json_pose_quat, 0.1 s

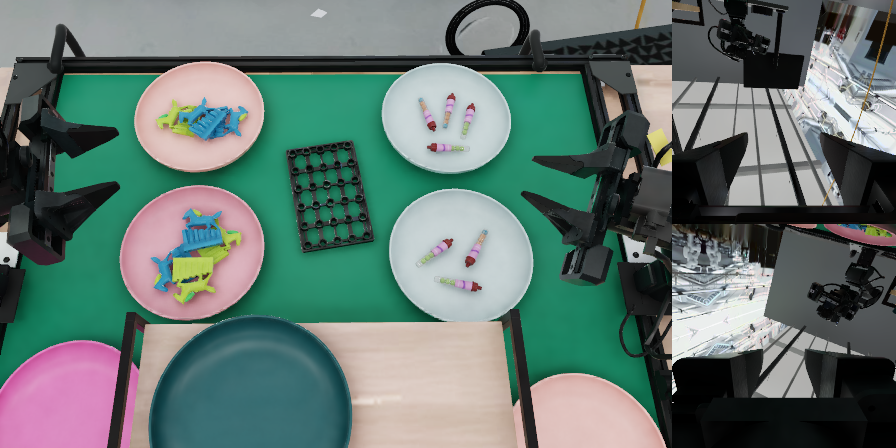R 59 -236 214, 33 94 7, -91 33 -27, 36. L 73 223 234, 22 -97 12, 97 20 -13, 68. Camera -220 -14 749, 39 -1 -92, -1 -100 0
{"right": {"position": [0.059, -0.236, 0.214], "rotation": [0.648, -0.467, 0.497, 0.341], "gripper": 0.036}, "left": {"position": [0.073, 0.223, 0.234], "rotation": [0.551, 0.381, 0.545, -0.504], "gripper": 0.068}}

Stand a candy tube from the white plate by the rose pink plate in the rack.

{"right": {"position": [0.059, -0.234, 0.201], "rotation": [0.611, -0.532, 0.499, 0.307], "gripper": 0.024}, "left": {"position": [0.075, 0.220, 0.223], "rotation": [0.519, 0.349, 0.611, -0.485]}}
